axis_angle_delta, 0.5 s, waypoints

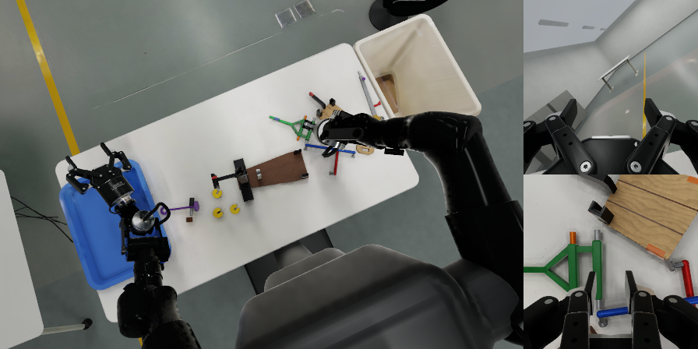R 413 -218 61, 29 -12 -95, -63 -77 -10, 31. L 539 455 228, 94 30 13, 32 -72 -62, 88. Camera 235 51 926, 11 -4 -99, -33 -94 0

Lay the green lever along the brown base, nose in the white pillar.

right position: 1.4 1.4 -3.2; rotation: 0.44 0.80 0.40 0.2; gripper: 3.1
